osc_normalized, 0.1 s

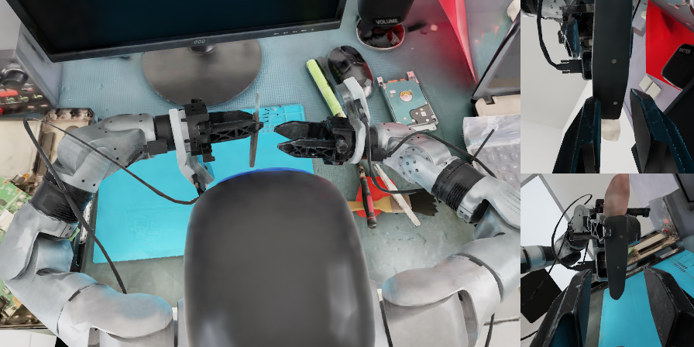R 269 -36 148, 6 98 17, 86 4 -50, 36. L 285 4 170, 13 -99 -11, 86 17 -48, 18. Camera -27 22 682, 42 -4 -91, -8 -100 0

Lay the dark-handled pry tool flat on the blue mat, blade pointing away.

[-0.001, -0.033, -0.007, -0.242, -0.134, 0.055, 0.10, -0.003, 0.032, -0.023, 0.073, 0.048, 0.056, 1.00]
